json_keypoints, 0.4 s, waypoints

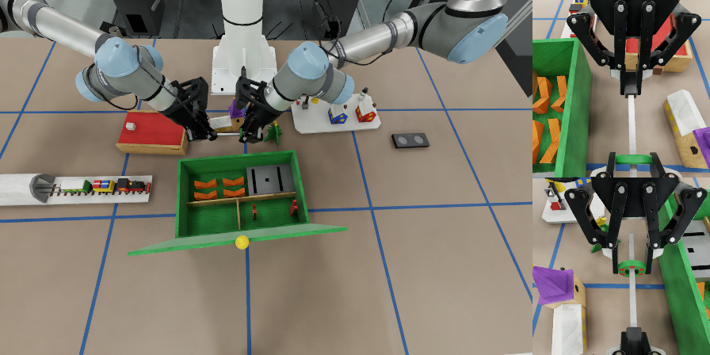R 379 -107 101, 0 47 -88, 100 -1 0, 17. L 380 -10 102, -1 -50 -87, -100 1 0, 39. Camera 804 7 707, -41 7 -91, 6 100 5
{"right": {"points": [379.3, -164.1, 207.0, 361.2, -107.3, 101.2, 397.7, -107.6, 101.1]}, "left": {"points": [380.6, 49.9, 205.9, 350.1, -9.9, 102.1, 409.4, -10.4, 101.9]}}

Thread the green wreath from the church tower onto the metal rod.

{"right": {"points": [379.4, -164.1, 206.9, 369.4, -107.4, 101.2, 389.5, -107.5, 101.1]}, "left": {"points": [380.2, 41.1, 204.6, 369.1, -18.8, 100.7, 389.4, -19.0, 100.6]}}
